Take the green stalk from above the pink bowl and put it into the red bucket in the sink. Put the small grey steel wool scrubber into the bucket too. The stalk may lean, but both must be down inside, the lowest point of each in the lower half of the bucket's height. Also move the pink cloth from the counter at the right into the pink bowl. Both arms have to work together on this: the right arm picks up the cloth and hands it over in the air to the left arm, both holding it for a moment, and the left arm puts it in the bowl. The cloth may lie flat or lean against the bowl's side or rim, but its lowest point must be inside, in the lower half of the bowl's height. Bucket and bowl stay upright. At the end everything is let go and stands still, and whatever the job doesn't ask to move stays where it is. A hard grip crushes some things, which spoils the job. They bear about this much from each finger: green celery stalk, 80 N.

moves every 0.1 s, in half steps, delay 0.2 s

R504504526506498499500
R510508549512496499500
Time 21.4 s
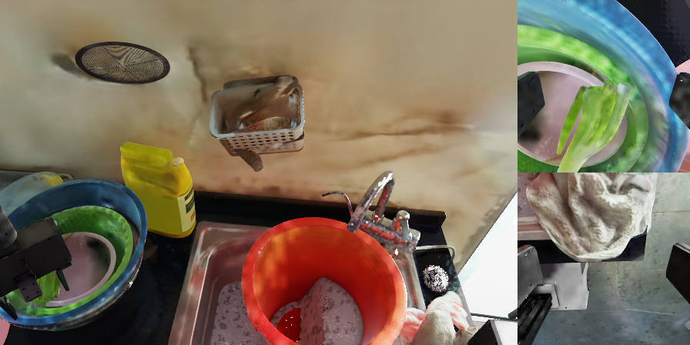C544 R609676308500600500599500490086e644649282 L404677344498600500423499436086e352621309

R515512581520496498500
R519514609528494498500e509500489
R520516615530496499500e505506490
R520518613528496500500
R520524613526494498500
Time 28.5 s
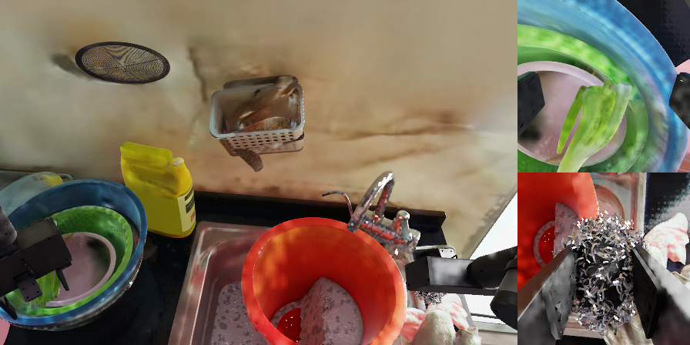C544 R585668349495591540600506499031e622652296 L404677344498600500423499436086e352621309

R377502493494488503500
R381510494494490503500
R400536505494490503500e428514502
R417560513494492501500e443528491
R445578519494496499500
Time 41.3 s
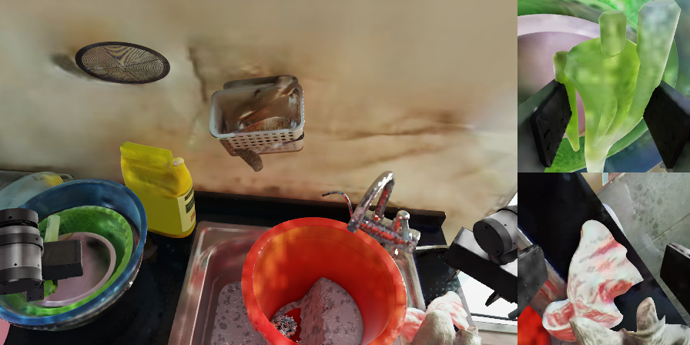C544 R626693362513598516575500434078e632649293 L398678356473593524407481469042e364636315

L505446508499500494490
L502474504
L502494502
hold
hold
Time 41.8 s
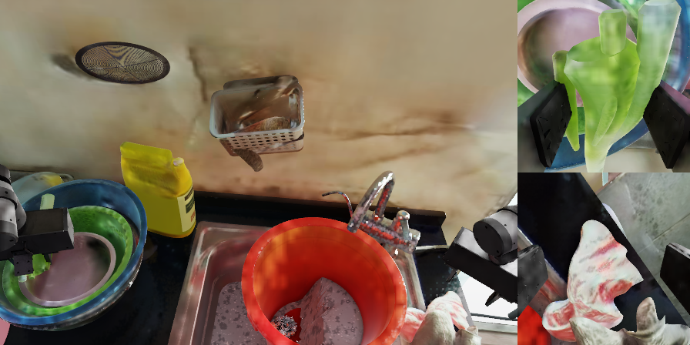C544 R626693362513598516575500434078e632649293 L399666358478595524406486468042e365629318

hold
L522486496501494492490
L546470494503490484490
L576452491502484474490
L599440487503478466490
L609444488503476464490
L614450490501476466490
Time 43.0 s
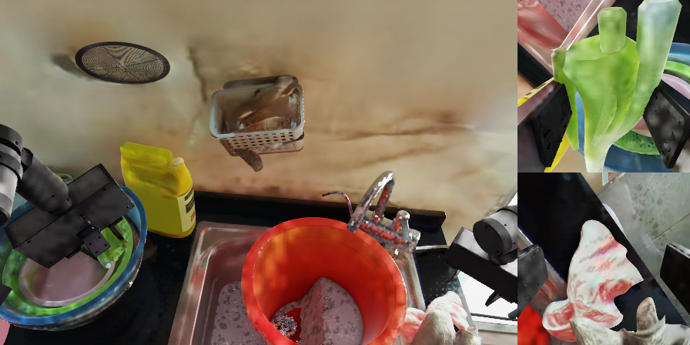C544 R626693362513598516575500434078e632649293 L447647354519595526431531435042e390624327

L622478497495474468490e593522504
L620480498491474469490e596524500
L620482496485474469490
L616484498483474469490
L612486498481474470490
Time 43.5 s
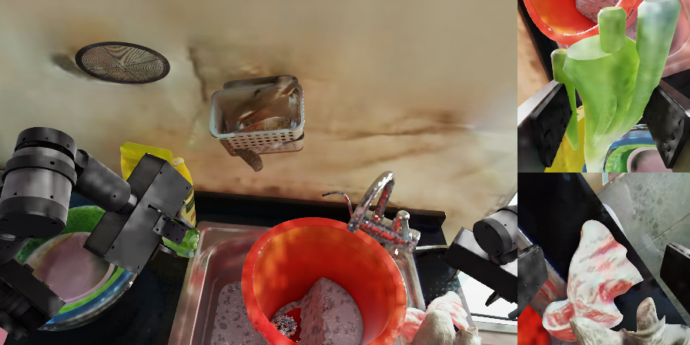C544 R626693362513598516575500434078e632649293 L480640353539588527463542417042e411627328

L606488499477476472490
L602490501475478472490
L600492501475478472490
L600492501473478472490e526498494
L598494501473478472490e518496496
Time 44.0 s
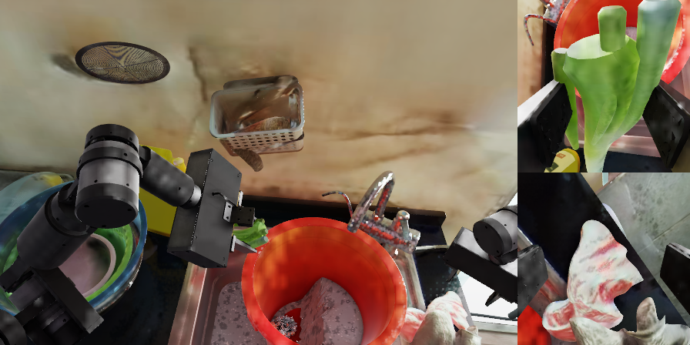C544 R626693362513598516575500434078e632649293 L507638354555580521492531405042e425629325

L597496504475478472490
L595526504475478472490
L593552506476480474490e511540489
L561580509485488485490e486542497
L531602509493496493490
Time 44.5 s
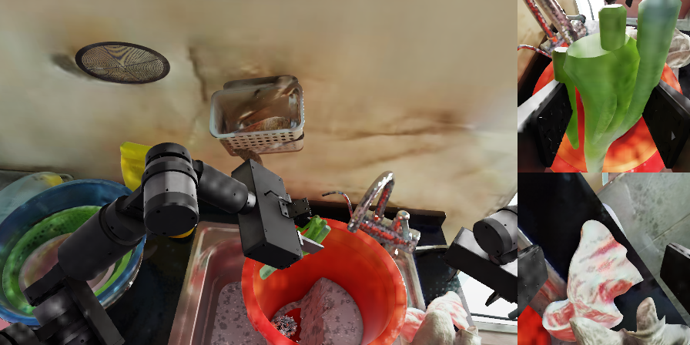C544 R626693362513598516575500434078e632649293 L534640355572567517518505402042e432634322

L515604509
L507598507e474540496
L503574506e476522502
L501552506
L502526502
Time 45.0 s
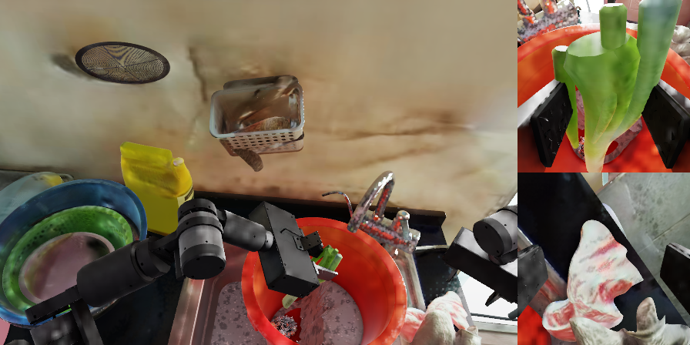C544 R626693362513598516575500434078e632649293 L541667357575564516522498403042e428646320

L500506498
hold
hold
hold
hold
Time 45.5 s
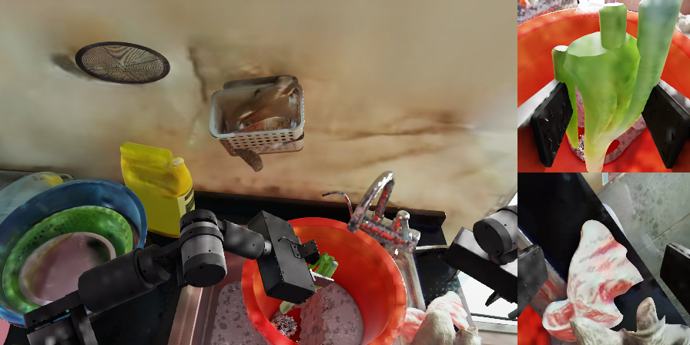C544 R626693362513598516575500434078e632649293 L541670357575564516522498403042e427649319

L508516505500496500490
L517530509500494500490
L525550512498492498490
L532564517496488496490
L532570517496488496490
L531568515496490496490
L525568510498492498490
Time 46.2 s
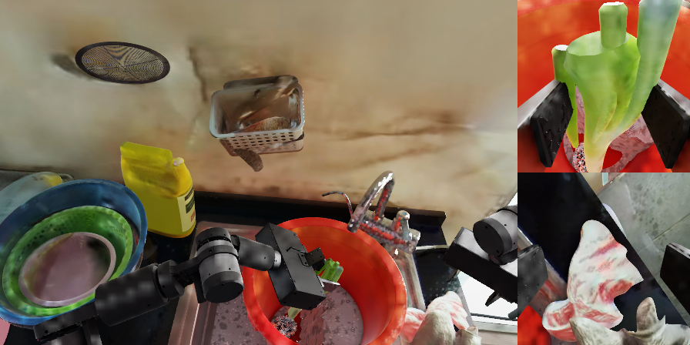C544 R626693362513598516575500434078e632649293 L547682361574563521530496405042e431653316

L519566506
L512562505
L506558503
L502546500
L502536500
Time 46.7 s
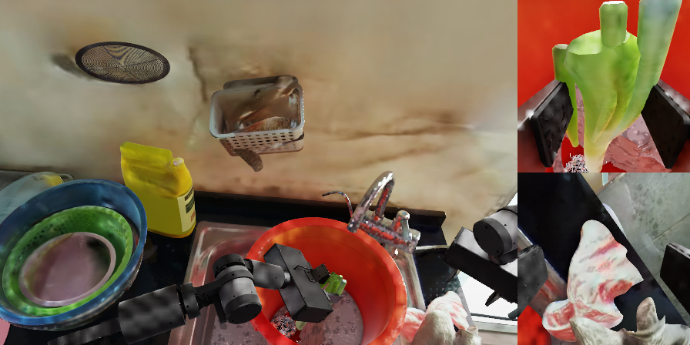C544 R626693362513598516575500434078e632649293 L552700364574563524535495406042e436657312

L500528500
L500518500
L500508500500500500532
L500502500500500500532
L500500500500500500514
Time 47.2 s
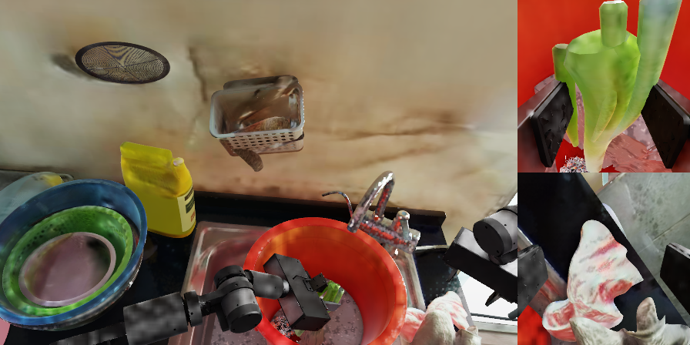C544 R626693362513598516575500434078e632649293 L552708364574563524535495406051e436658311

hold
hold
hold
hold
hold
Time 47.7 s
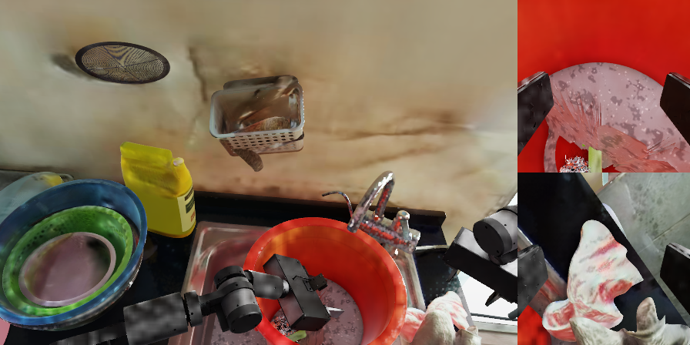C544 R626693362513598516575500434078e632649293 L552709364574563524535495406073e436658311

hold
hold
R502522504 L496480498
R503544508500504500500 L490460497
R503560508 L481432492502504502500
R503568510500504500500 L473412488506506503500e477496514
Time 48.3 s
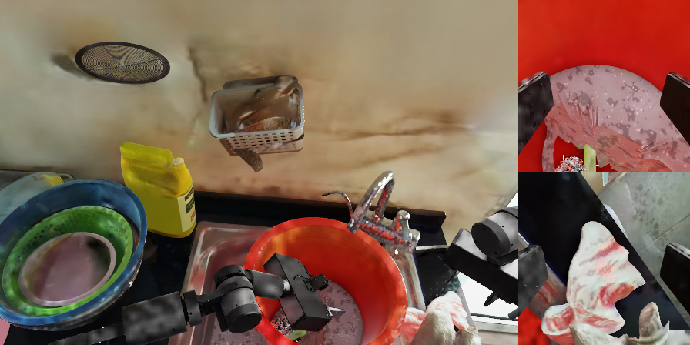C544 R626696363513598516575501434078e632650292 L552705363575563523534494406073e435657312

R503554506 L458414480523522514500e470488519
R500538500e487526491 L446422475538538523500
R498526500e487522493 L445428473540542525500
R498518500 L445434473542544524500
R500508500500500500494 L452442474544546524500e479470518
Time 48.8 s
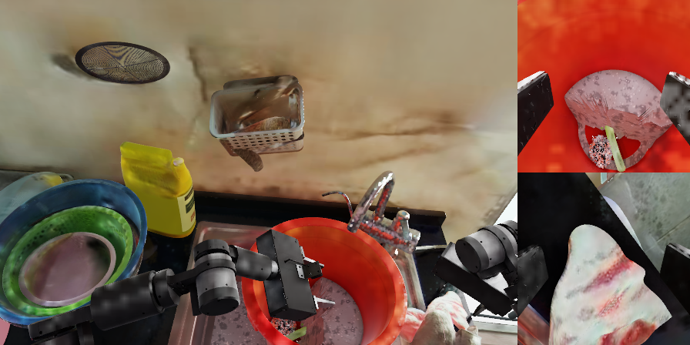C544 R627710364514598515573500432078e629656290 L542683358571567521513517402073e427653318

R500502500500500500494 L458450476542546522500e491478511
R500500500500500500488 L464456475540548523500
R502500500500500500488 L466460477540548523500
R500500500500500500488 L468464477540548521500e499478506
R500500500500500500488e492510499 L470468479540550521500e506490501
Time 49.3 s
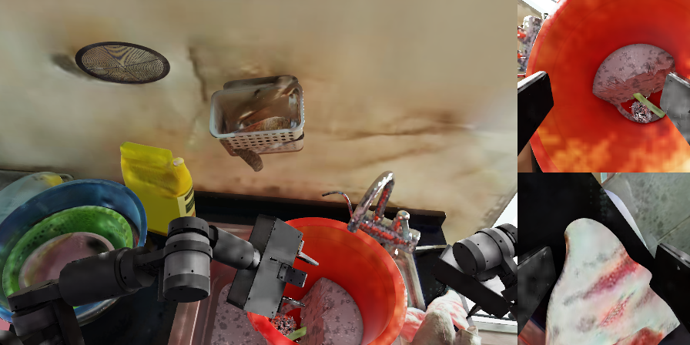C544 R627712365514598515573500432063e628657290 L530668349564575518458554427073e421641324

R500500500500500500488e492510499 L472472478540548521500
R498502498500500502488 L474470478540550521500
R500500500500500500488 L474470478538552521500e506480503
R502500500500500500488 L472472478536550521500e512492499
R502500500500500500488 L474476476534552521500
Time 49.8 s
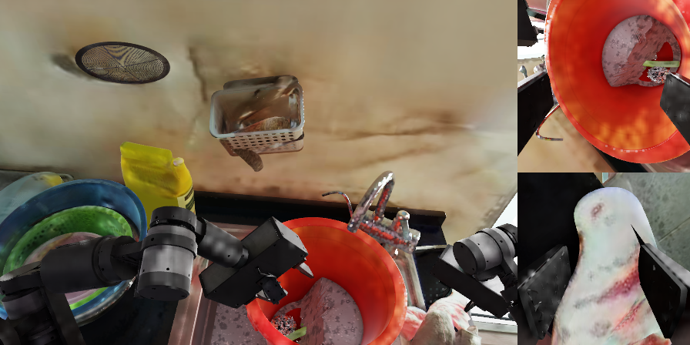C544 R627712365513598515573501432040e628658290 L521660344556581519421559482073e420633326

R500500500500500500488 L474476478536554519500
R500500500500500500488 L472476478534554519500e508488499
R500500500500500500488 L472478478532554521500e518494496
R500500500500500500488e490510499 L474480476532554521500
R500500500500500500490e490510501 L472480476532554521500
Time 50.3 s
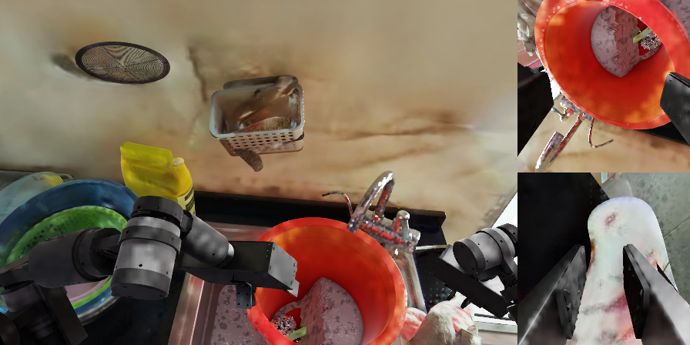C544 R627712365514598516573501432019e627658290 L513654337549585518418538543073e422629327

R498500500500500500492 L474482478528552520500e514490497
R500500500500500500493 L476482482526548518500e522502494
R500500500500500500495 L485486485521536512500
R500500500500500500495 L487490489515524509500
R500500498500500500504 L494496495506512505500
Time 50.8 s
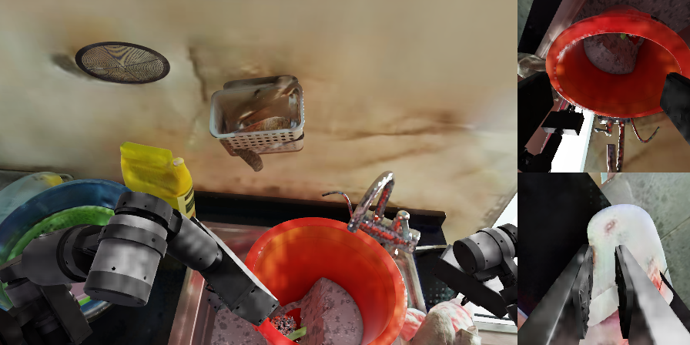C544 R627712365514598516573501432013e627659290 L507649332543588519444509582073e424625326

Le512510497
Le510512497
hold
hold
hold
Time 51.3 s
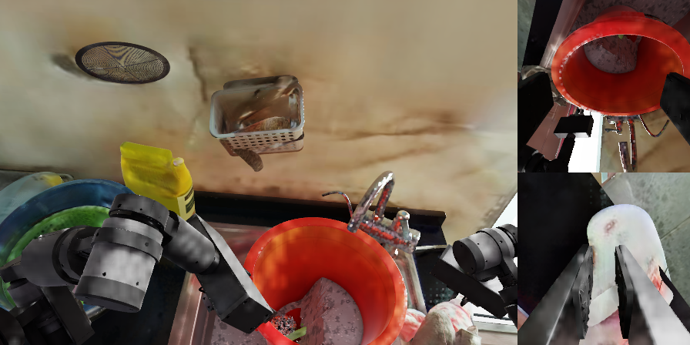C544 R627712365513598516573501432013e626659290 L506648331542589520449505586073e425625326

R511488509
R522474518
R523438516510490501500
R523408512518482502500
R514402501522478502500
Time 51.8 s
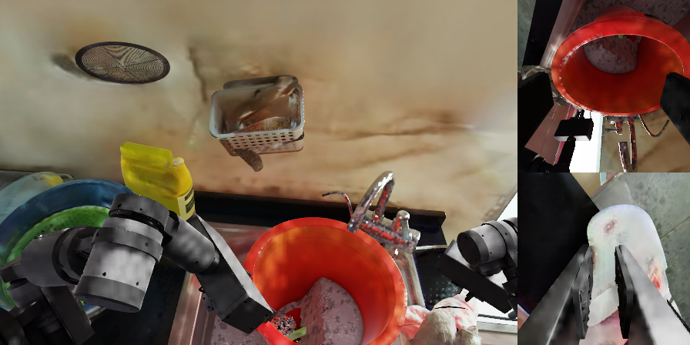C544 R630705367512597519576503435013e628656290 L506648331542589520449505586073e425625326

R503402490524474504500
R501426490518478502500
R501448494514486501500
R500474496506494501500
R502494498e494504503
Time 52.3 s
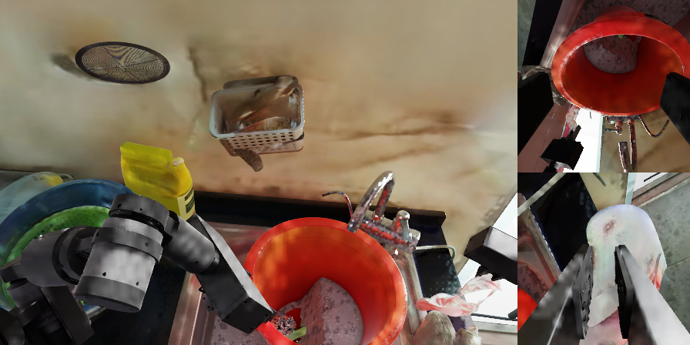C544 R632684366505593537586515451012e637654286 L506648331542589520449505586073e425625326

Re492506503
hold
hold
hold
hold
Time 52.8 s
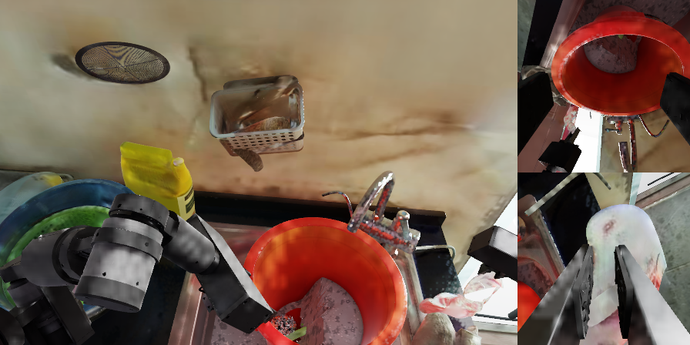C544 R632681366504592539587516453012e637654286 L506648331542589520449505586073e425625326

hold
hold
hold
hold
hold
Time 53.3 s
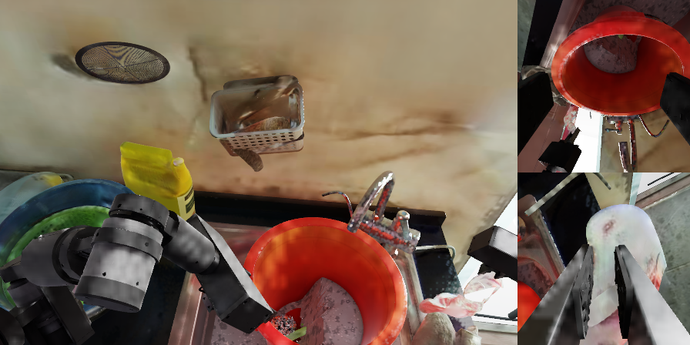C544 R632681366504592539587516453012e637654286 L506648331542589520449505586073e425625326

hold
hold
hold
hold
hold
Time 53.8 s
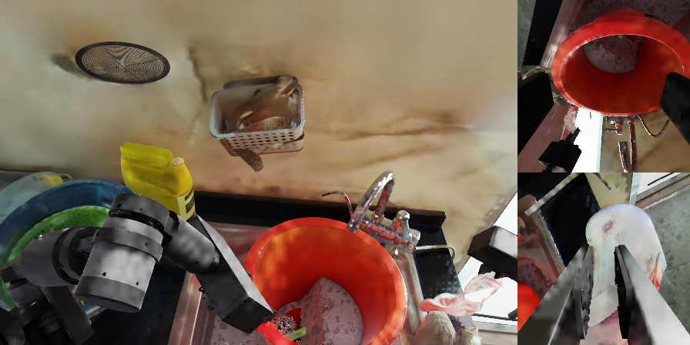C544 R632681366504592539587516453012e637654286 L506648331542589520449505586073e425625326

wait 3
R491478493506494499500
R483456483510488501500
R473426472514482503500
R465402465520478502500
R459400461522478502500
R455402462520476502500
R437412465520476502500
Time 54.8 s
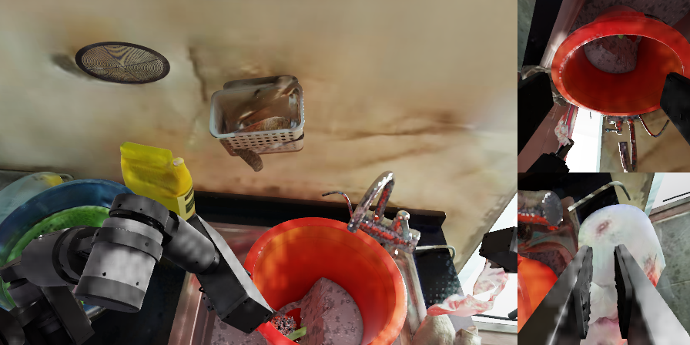C544 R624663359496586551593522470012e639653285 L506648331542589520449505586073e425625326

R421424467520478502500
R405446472518482502500
R394462479514484503500
R386478484512484501500
R384488486512486501500
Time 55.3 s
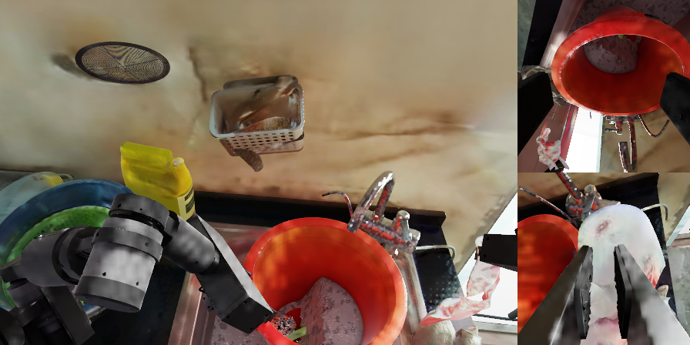C544 R601643350482575564596528494012e634649292 L506648331542589520449505586073e425625326

R383494490510488501500
R383496492508490501500
R383498498508490499500e418504529
R382498506510488499500e412510524
R383502516510488501500
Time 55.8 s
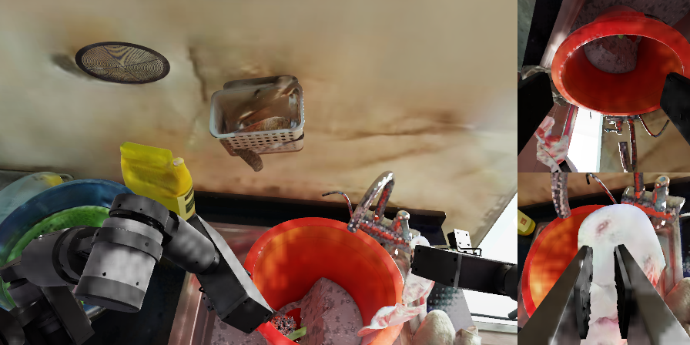C544 R572641347475569568595529506012e620649299 L506648331542589520449505586073e425625326

R385504522508490501500
R394506525506492501500e426514502
R402508529506492501500e428518498
R426506523504494502500
R447504517504496502500
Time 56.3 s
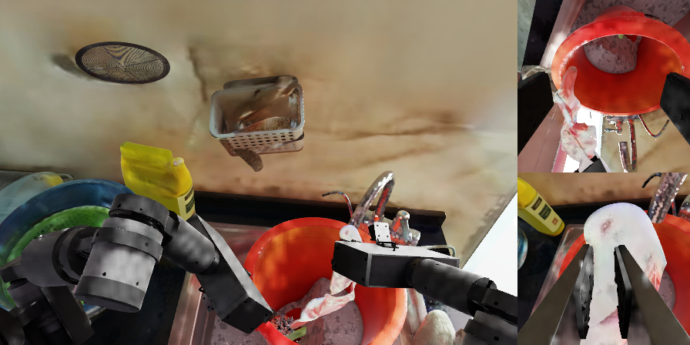C544 R539642354467563571594529518012e600651302 L506648331542589520449505586073e425625326

R472502506
R494500501
hold
hold
hold
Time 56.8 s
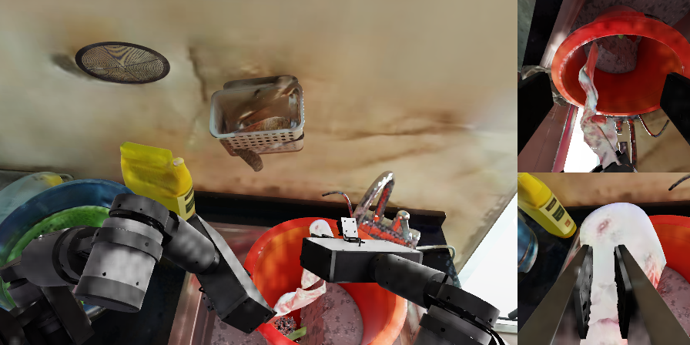C544 R532642356465561571593529520012e595652302 L506648331542589520449505586073e425625326

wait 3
L521506508505500492500
L544512518509500485500
L567522528512500479500
L585528535514498475500e517566484
L569530530509498483500e525554482
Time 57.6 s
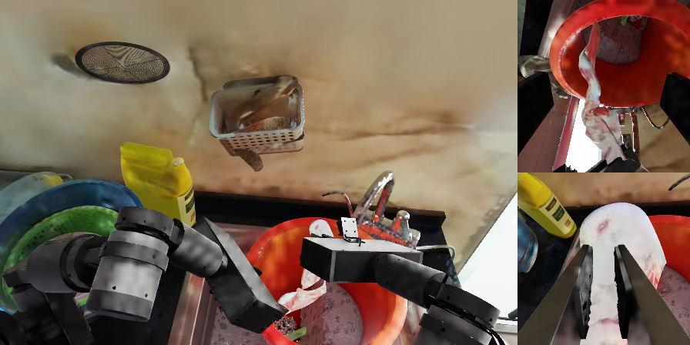C544 R533642356465561571593529520012e595652302 L516650334551582525450505586073e426630325

L550528522503500494500
L534522517
L523514510
L510508505498500500494
L502502502500500500494
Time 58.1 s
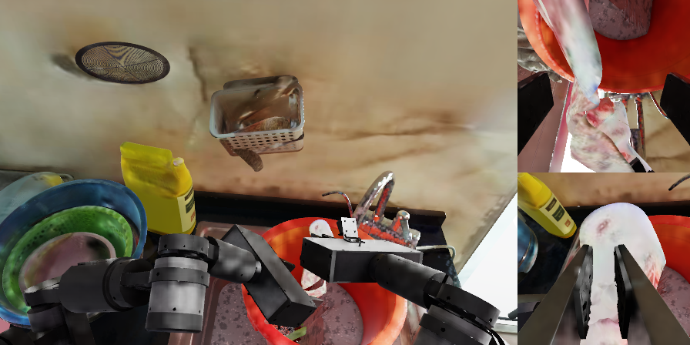C544 R533642356465561571593529520012e595652302 L528657341557577529449505586073e430638323

L500500500500500500488
L500500500500500500488
L500500500500500500488
L500500500500500500488
L500500500500500500488
